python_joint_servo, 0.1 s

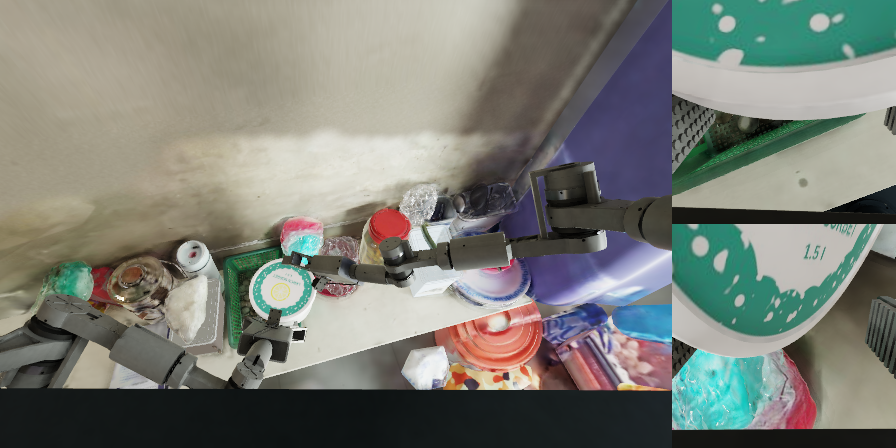R joints -43 96 7 -61 -19 16 -32, 463 104 187, 37 74 -56, -6 63 78, 79. L joints 55 97 6 -88 0 89 -107, 329 145 134, 53 3 -84, -14 -98 -13, 81. Torso joints 386. Base. Head 0 54. Camera 61 1 943, 58 0 -81, 0 -100 1
right.servo_j([-0.757, 1.673, 0.125, -1.067, -0.328, 0.278, -0.556])
right.gripper.move(0.079)
left.servo_j([0.953, 1.690, 0.108, -1.536, 0.000, 1.545, -1.867])
left.gripper.move(0.081)
torso.move(0.386)
base.move(0.000, 0.000, 0.000)
head.move(0.001, 0.947)

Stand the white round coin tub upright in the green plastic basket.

right.servo_j([-0.748, 1.681, 0.125, -1.052, -0.321, 0.258, -0.550])
right.gripper.move(0.080)
left.servo_j([0.947, 1.685, 0.105, -1.537, -0.004, 1.541, -1.865])
left.gripper.move(0.080)
base.move(0.000, 0.000, 0.001)
head.move(0.000, 0.946)
